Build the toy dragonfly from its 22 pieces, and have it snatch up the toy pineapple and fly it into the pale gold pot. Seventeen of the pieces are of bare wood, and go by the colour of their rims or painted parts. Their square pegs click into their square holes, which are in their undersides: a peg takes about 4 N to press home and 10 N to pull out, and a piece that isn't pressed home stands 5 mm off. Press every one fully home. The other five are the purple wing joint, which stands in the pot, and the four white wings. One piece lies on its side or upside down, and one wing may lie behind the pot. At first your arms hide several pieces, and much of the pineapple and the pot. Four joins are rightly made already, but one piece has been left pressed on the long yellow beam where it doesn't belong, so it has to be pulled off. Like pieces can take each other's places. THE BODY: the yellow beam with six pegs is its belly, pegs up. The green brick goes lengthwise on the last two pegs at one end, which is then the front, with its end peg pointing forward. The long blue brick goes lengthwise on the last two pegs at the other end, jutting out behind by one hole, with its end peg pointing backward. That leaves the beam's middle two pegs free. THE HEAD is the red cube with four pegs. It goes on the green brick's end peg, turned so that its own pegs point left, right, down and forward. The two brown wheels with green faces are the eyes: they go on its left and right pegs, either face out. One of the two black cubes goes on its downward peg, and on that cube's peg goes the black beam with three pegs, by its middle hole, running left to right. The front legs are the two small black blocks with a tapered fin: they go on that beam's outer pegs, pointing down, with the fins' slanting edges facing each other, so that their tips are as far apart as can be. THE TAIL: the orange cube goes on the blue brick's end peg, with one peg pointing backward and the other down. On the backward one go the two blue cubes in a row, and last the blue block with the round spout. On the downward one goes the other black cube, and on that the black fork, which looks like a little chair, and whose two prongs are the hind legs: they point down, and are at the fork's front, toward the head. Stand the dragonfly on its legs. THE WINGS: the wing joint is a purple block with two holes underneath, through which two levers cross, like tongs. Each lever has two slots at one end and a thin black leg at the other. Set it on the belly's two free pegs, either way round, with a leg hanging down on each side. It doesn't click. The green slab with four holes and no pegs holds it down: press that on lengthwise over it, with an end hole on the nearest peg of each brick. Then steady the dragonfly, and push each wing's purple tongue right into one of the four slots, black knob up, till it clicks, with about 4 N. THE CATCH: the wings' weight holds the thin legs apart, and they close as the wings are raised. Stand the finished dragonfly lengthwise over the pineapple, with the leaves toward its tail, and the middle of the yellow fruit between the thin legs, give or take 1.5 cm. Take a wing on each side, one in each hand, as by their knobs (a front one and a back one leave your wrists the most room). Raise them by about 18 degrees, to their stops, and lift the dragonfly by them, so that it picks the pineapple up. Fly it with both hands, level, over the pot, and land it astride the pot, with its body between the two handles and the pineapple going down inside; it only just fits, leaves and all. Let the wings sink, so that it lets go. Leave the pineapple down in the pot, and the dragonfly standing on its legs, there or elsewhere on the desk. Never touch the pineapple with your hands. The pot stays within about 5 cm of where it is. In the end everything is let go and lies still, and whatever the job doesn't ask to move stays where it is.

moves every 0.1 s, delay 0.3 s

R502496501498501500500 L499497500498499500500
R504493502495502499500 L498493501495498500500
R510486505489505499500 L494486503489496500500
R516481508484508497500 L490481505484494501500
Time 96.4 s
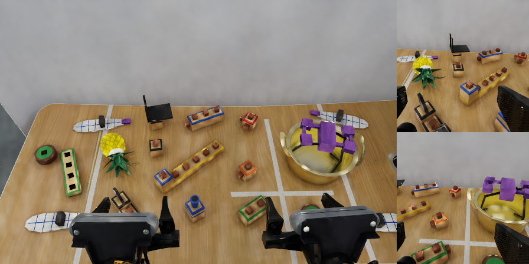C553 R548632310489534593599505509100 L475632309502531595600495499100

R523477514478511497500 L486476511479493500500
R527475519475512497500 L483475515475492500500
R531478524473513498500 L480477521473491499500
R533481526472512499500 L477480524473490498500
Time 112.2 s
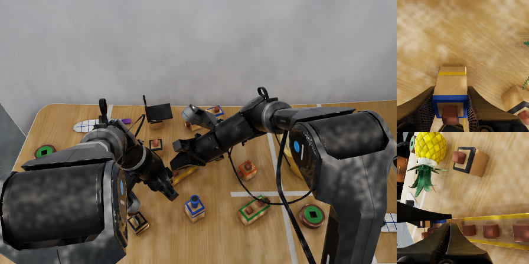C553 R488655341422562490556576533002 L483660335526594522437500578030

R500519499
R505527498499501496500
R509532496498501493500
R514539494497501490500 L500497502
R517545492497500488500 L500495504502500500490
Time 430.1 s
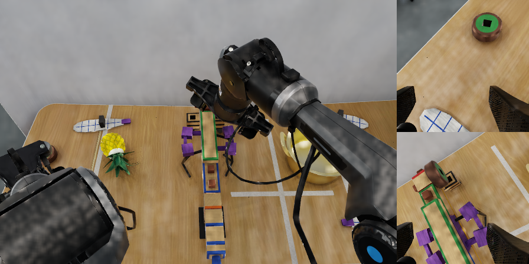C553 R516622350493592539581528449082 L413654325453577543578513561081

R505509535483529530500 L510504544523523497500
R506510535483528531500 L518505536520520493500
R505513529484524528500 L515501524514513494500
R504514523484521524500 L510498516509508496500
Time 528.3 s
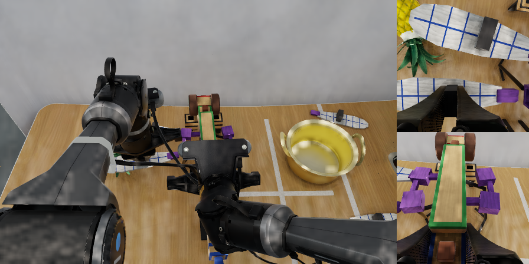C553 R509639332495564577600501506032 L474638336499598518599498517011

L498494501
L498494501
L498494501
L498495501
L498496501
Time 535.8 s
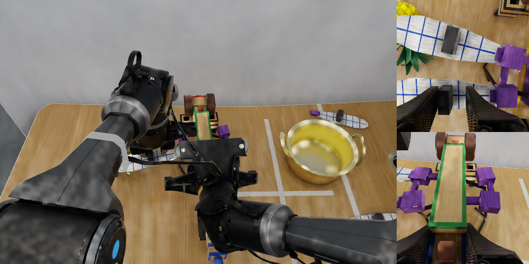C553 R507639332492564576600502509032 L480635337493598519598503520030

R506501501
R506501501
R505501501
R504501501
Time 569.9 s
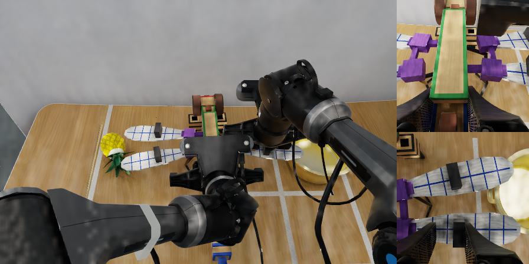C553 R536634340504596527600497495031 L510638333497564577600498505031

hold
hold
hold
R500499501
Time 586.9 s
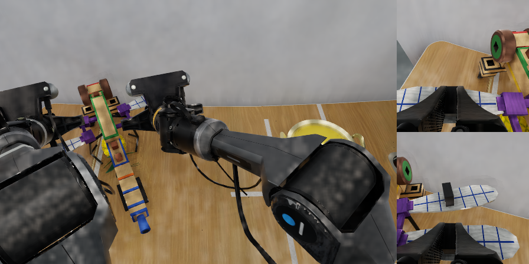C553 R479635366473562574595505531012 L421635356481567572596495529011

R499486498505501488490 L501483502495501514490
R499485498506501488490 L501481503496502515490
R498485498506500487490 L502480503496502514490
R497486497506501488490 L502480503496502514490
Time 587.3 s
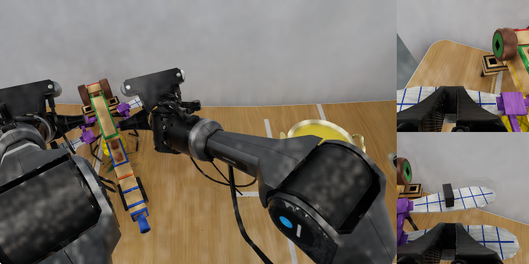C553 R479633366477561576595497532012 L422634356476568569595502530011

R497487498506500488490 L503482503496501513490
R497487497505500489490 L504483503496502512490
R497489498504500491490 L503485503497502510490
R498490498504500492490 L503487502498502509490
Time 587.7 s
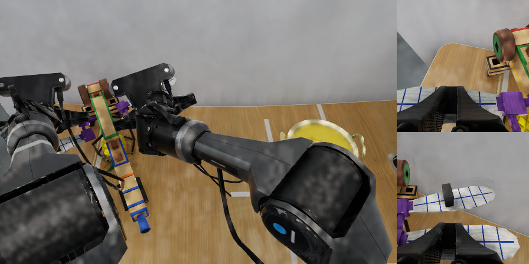C553 R478629366485559579594483530012 L422630357468569565594516529011

R498492498503500495490 L502488502499501506490
R499492498502500496490 L502489501499501505490
R499491498502500497490 L501488501500501504490
R500489499 L500486501500501503490
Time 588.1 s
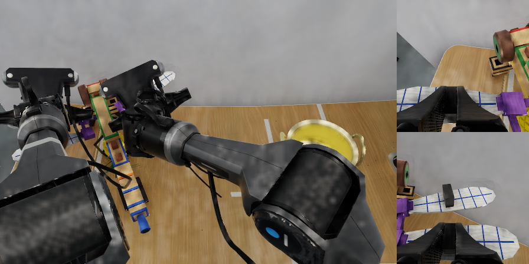C553 R477626366490557581591473530012 L423627357462568563592526528011

R500487499 L500483501501502503490
R501484499 L499480501501502503490
R501480499 L499477501501502503490
R500476499 L499473502502501503490
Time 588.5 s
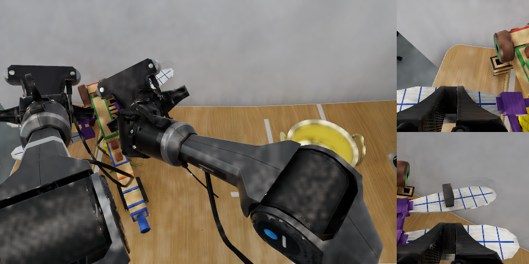C553 R477625365491557582590469531012 L423626357460568561592528528011

R500475499502501502490 L499471503503501503490
R500474499502501503490 L499471503504501503490
R500478499502501503490 L499475503504502503490
R500482498502500503490 L499478503504502503490
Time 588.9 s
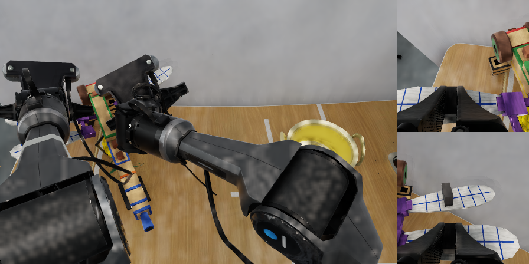C553 R477623365493558581590468531012 L424624357461570559592528527011

R500484498502500503490 L499481502504501503490
R500485498502500503490 L499482502504501504490
R500486498502500502490 L498482502504501504490
R499486498502500502490 L498483503504501503490
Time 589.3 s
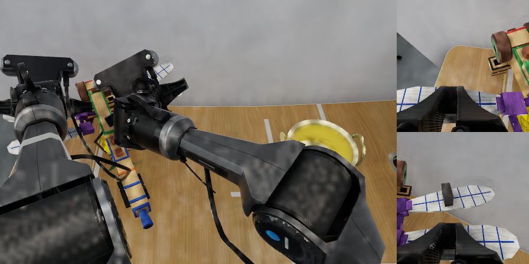C553 R477621365493558581590468530012 L424622357462570560592528526011

R500488499 L499485503504501503490
R500491500 L498490502502501502490
R500495500 L499494502
R500498500 L499497501
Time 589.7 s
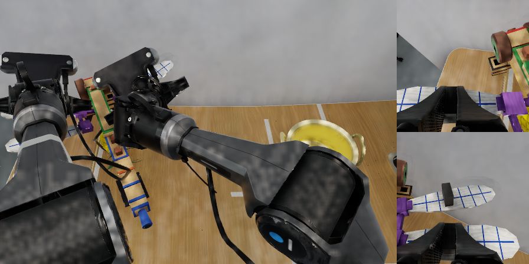C553 R477619365493557582590469530012 L424620357461569561592529526011

hold
hold
hold
hold
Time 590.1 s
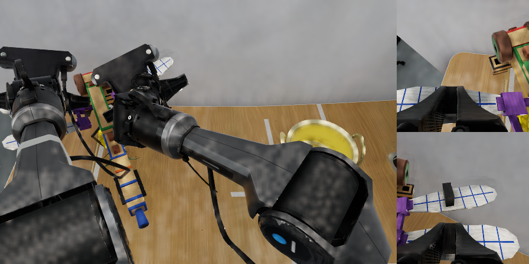C553 R477617365492556582590469530012 L423618357460567562592530526011

R510494499498502499490 L510496503499502499490
R521489499497504499490 L520491507497504498490
R532485496497507499490 L531486509497506499490
R539484495498509499490 L539484510499508499490
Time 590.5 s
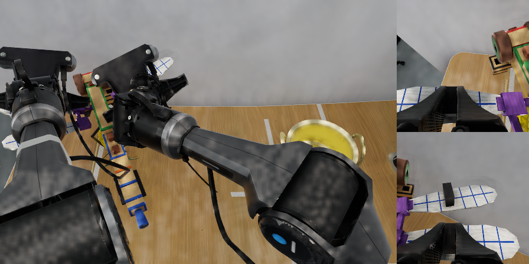C553 R477617365492556582590470530012 L423617357460568562592530526011

R544486493499509500490 L543485509500509500490
R545489492499509500490 L544487509499509500490
R547490492499510500490 L546488509499510500490
R547490491499510500490 L546488509499510500490
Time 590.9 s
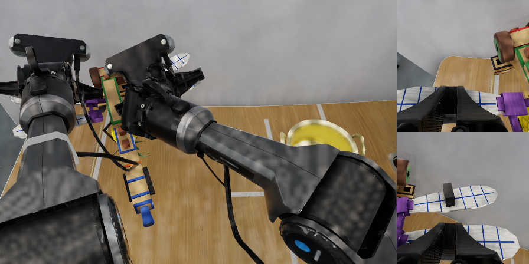C553 R487611364499558581592469523012 L433613360466569564594529519011

R546489491499510500490 L547487509499510500490
R546489491499510500490 L547487508499509501490
R546490491499510499490 L547488508499509501490
R545490491500510500490 L547489509499509501490
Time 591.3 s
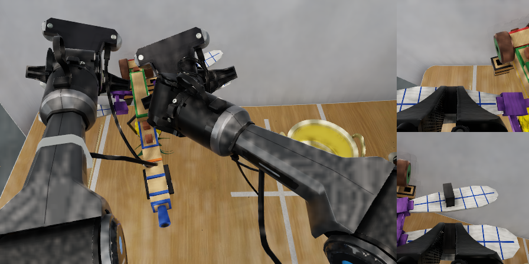C553 R502606361508558581594469513012 L448608363474569567596528508011

R545491492500510500490 L547490509498510501490
R545492492499510500490 L548491509498510501490
R546495492499510499490 L549496510498510501490
R547498491499510499490 L551500510498510501490
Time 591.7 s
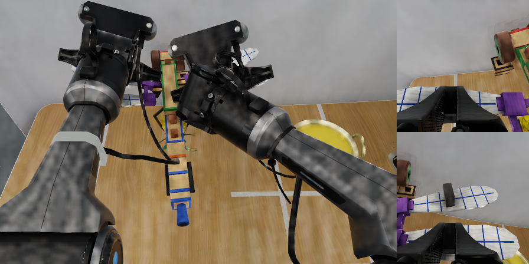C553 R517601357517558579595469502012 L464602366481569570596529498011

R547502491499510499490 L553503511498510501490
R548503491499510499490 L554505511498510501490
R547504492499511499490 L554506511498510501490
R547505492499511500490 L554506511498510501490
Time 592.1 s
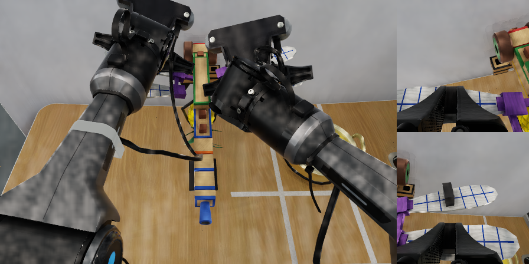C553 R533597354526558577595469491012 L481598369490568572595529486011

R547505492499511500490 L555506511498511502490
R547505492499510500490 L556506511498511502490
R546505492499510500490 L555506511499510502490
R545505493499509499490 L555505510499510502490
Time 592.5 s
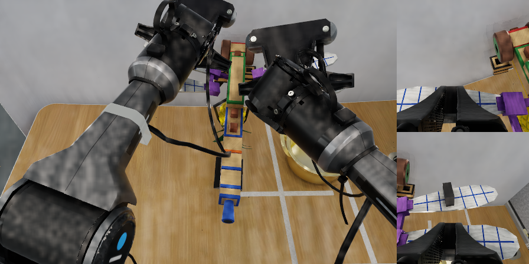C553 R549597351536558573593469478012 L499598372500569573592528474011

R545505493499509499490 L555505510499510502490
R545504494499509499490 L555505510499510503490
R544505494499510500490 L555505510500510503490
R544505494499510500490 L555505509500510503490
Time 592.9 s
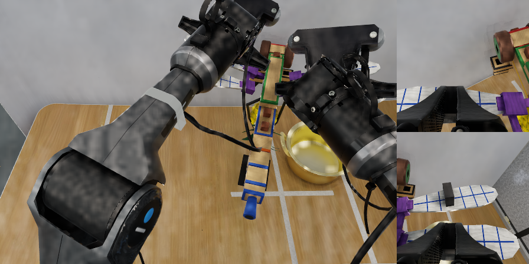C553 R565597347546558567589469466012 L518598375509569572588527462011

R544505494499510500490 L556505509500511503490
R544504494499509499490 L556505508499511502490
R542505494499509499490 L553507508499510502490
R539506496499508499490 L550507507500509502490
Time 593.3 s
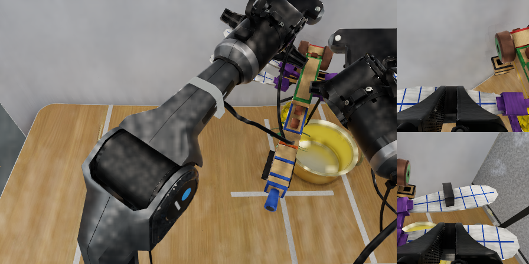C553 R580597344554559561584470455012 L538598378518569570583528452011

R532510498499506500490 L540510506500508502490
R526513500499505500490 L532513506500506503490
R517518502 L520517505500504503490
R511521503 L512520504500502503490
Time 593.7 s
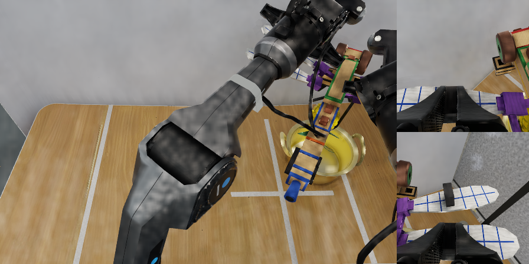C553 R593597341561558554578470445012 L556599380526569567577528442011

R506522503 L505520503
R504521504 L503519504
R503518504 L501516504
R502515505 L500512504
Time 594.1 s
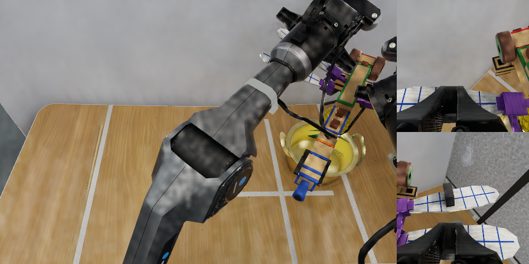C553 R599600340562558552576471442012 L563602380529570566574528438011

R502511505 L499508504
R501507505 L498504504
R501505505 L497502504
R501504504 L497501503
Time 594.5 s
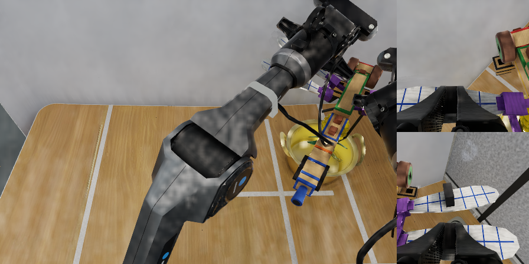C553 R599605340563559551576470442012 L564607380529571565573527437011

R501505504 L497501503
R501505504 L497501503
R501504504 L497501503
R500503503 L498500502
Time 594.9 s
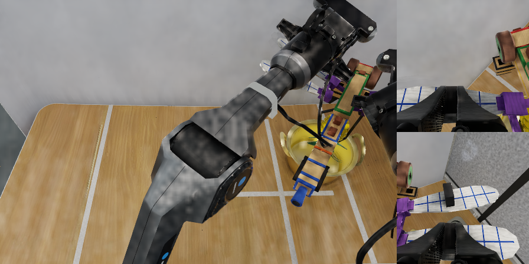C553 R599605340563559551576470442012 L564608380529570565573528437011

R500502501 L499499501
L499500501
hold
hold
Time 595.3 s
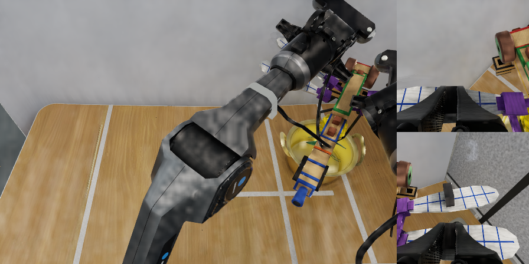C553 R599606341562558552576470443012 L563608381528570566573529438011

hold
R500504501500499499490 L498503499501499499490
R499508503501498499490 L496505499502497499490
R499511503 L496509500502498499490
R500512502 L497511501
R501513501 L499512501
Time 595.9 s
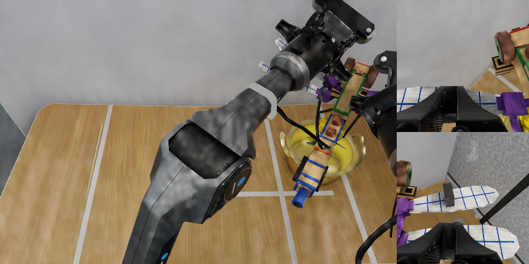C553 R599607341562558553577469443012 L563609381528569566574529439011

R501514501 L499513501
R501515500 L500514500
R500516500 L500515500
R500515500 L500515500
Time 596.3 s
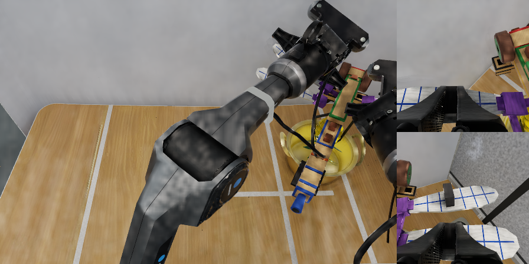C553 R599612342562557554577469444012 L562613381527568568574530440011

R501515501 L500515500
R501514501 L500514500
R501513501 L500514500
R501512500 L500513500
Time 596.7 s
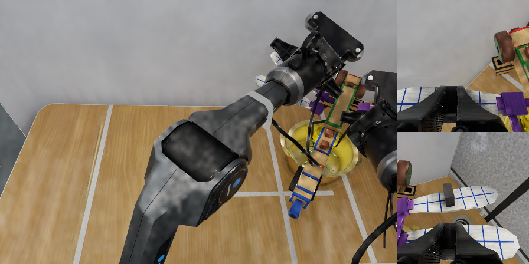C553 R599617342562557554577469444012 L562618381527568568574530440011

R501510500 L500512500
R501509499 L500510500
R501508499 L500510500
R501507499 L500509500
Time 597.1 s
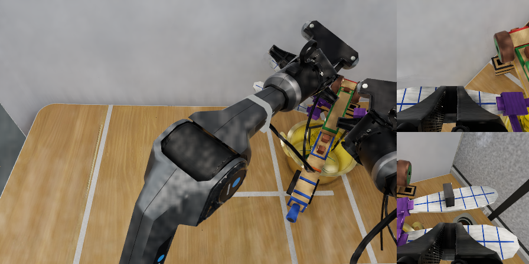C553 R599621342562557554577469445012 L562623381527568568574530440011

R502506499 L501508500
R503506498501501502490 L500508500497499498490
R503507497502501505490 L499509501496499496490
R504510496504501508490 L498512501495499493490
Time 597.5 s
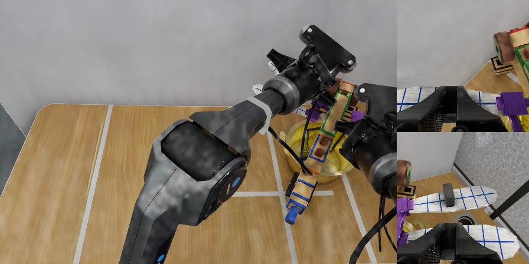C553 R599624342562557555577469445012 L562625381528567569574530440011

R504511495505502510490 L498515501493500490490
R504513495506502512490 L497516501492500489490
R504514494506502512490 L497516500492500488490
R504515494506502513490 L498516499492500488490
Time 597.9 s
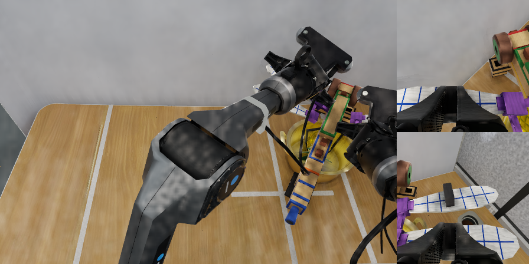C553 R600626343558558557580475445012 L561626382530568567576525440011

R504515494506503513490 L499516499492500488490
R503513494505503510490 L499515499493500491490
R502511495504502509490 L499513499494499492490
R501508496502502506490 L499510499496499495490
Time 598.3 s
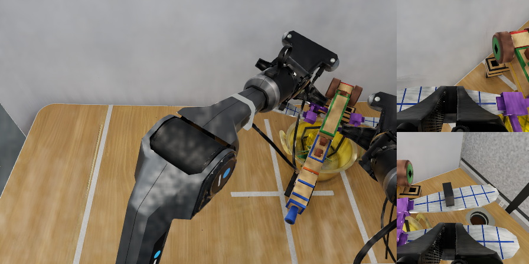C553 R601630342551561561582489443012 L560630382539568562578511439011

R501505497500502503490 L500507499497500497490
R501503497500502502490 L500506499
R501503497 L500505499
R501503497 L500505499
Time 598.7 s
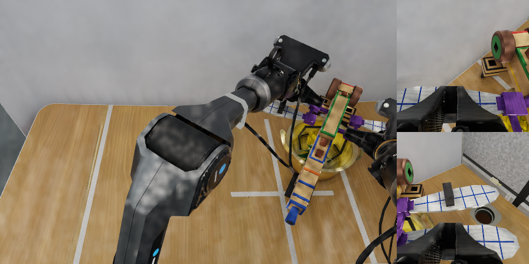C553 R601632341547562564582497443012 L560633382544567559579502438011

R501503497500502502490 L500505499
R501503498 L500505499
R501503498 L500504499
R501502498 L500504499
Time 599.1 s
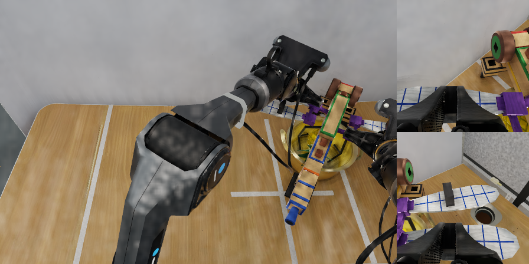C553 R601632341546562564582498443012 L560633382545568559579502438011

R501502498 L500503499
L500503499
L500503500
L500502500
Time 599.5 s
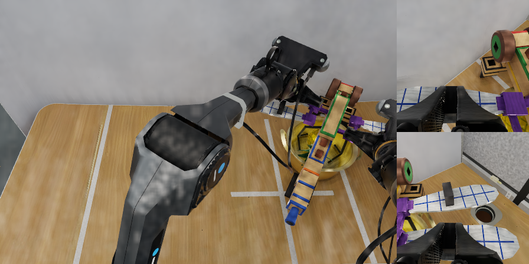C553 R601633341546562563581499442012 L560633382545568558579501438011

L500502500
L500502500
L500502500
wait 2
R500499499
R500498498 L500501499
R500497498500500499520 L500501499500500500520
R500497499500500499520 L500501499500500500520
R500497499500500499515 L500500499500500500515
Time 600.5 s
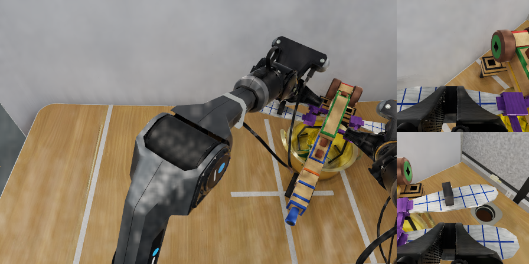C553 R601633341546562563581500441012 L560633382545568558579500438011

R498497501
R497497502 L501501498
R497497502 L501501498
R497497502 L501501498
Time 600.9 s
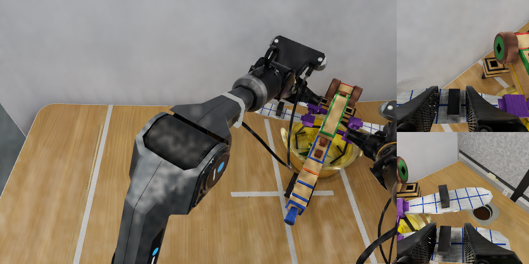C553 R602633340547563562580499440031 L559633383545567559580500439030

R497496500 L500498497
R496495498 L499494495
R493491493500500499500 L497487492
R491488489 L495479488
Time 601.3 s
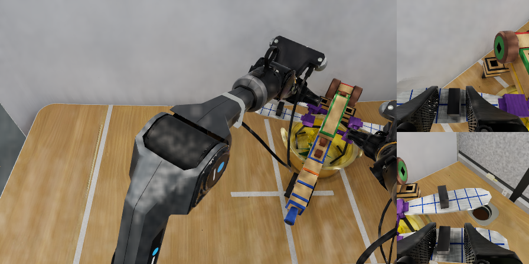C553 R602633340547562562580499440031 L559634383545568559580500439030

R490486483 L488472482
R490486479 L482469477
R493489475498500501500 L477471473
R496491473 L475475471
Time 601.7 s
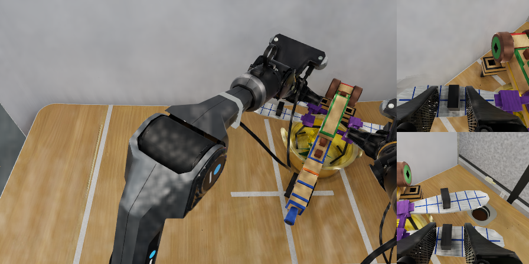C553 R600628337548561563580498440031 L558630381545567559579500439030

R501493473 L478483475
R504494475 L481489481
R504494481 L488494489
R503495487501499500500 L493497495
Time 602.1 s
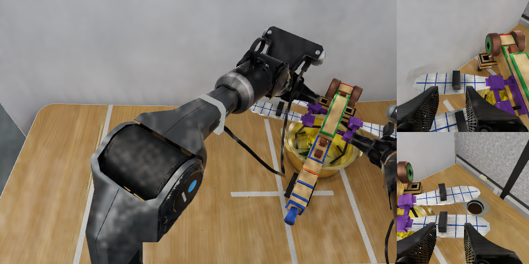C553 R598624329548562562580498440031 L551621372545567559579500439030

R501497493 L496498498
R501498496 L497499499
R501500498 L497499499
L497499499
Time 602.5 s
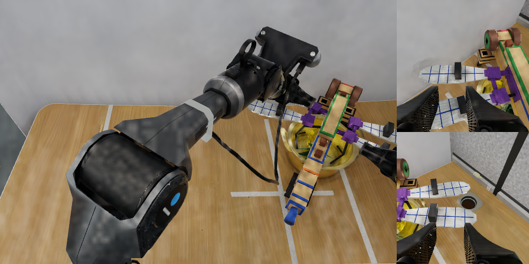C553 R599621323547562562580499440031 L548618369545567559579500439030

L498499499
hold
hold
hold
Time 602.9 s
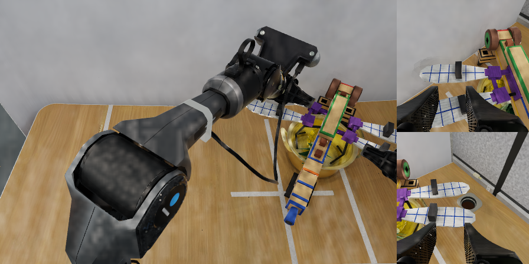C553 R599621323547562563581499441031 L548618369545567559579500439030

hold
hold
hold
hold
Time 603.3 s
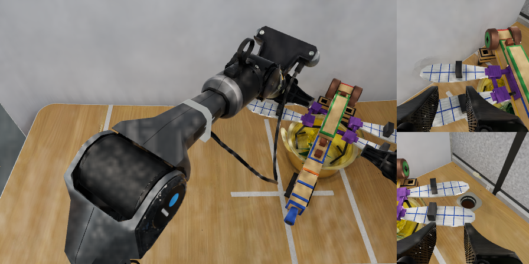C553 R599621322547562562580499440031 L547618369545567559579500439030

hold
hold
hold
hold
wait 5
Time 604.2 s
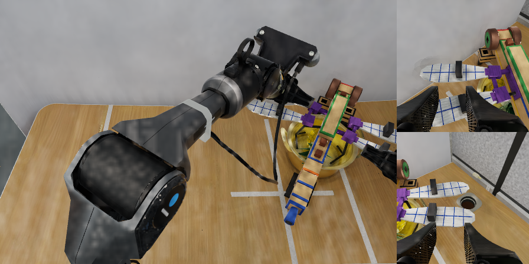C553 R599621322547562563580499440031 L547618369545567559579500439030

done
